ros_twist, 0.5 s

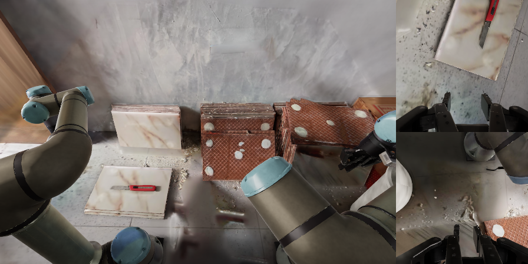R 267 -476 300, -1 20 -98, 10 98 19, 24. L 371 691 218, -28 -9 -96, -91 -29 29, 49. Camera -128 58 930, 67 4 -74, 4 -100 -3

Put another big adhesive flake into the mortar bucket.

right_twist: {linear: {x: 0.045, y: 0.237, z: -0.193}, angular: {x: -0.15, y: 0.05, z: -0.52}}
right_gripper: {position: 0.024}
left_twist: {linear: {x: 0.000, y: 0.000, z: 0.000}, angular: {x: 0.00, y: 0.00, z: 0.00}}
left_gripper: {position: 0.049}
